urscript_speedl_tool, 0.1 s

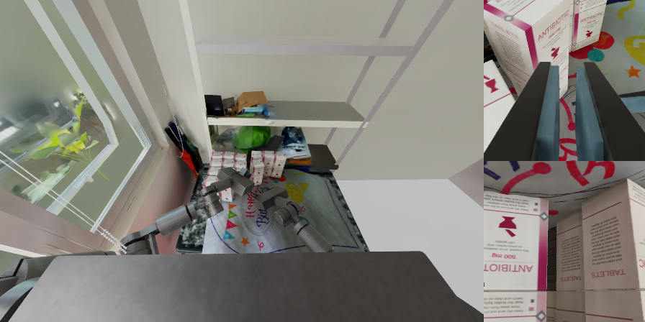R 109 749 465, -38 65 66, -87 -1 -49, 67. L 32 606 475, 55 53 65, 77 0 -64, 6. Base. Camera 840, 0 72 69, 100 0 0

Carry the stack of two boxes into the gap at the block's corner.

speedl(in_tool([0.000, 0.000, 0.000, 0.00, 0.00, 0.00]), a=5) # right
rq_move(49) # right
speedl(in_tool([0.000, 0.000, 0.000, 0.00, 0.00, 0.00]), a=5) # left
rq_move(237) # left
set_base([0.018, 0.001, 0.00])
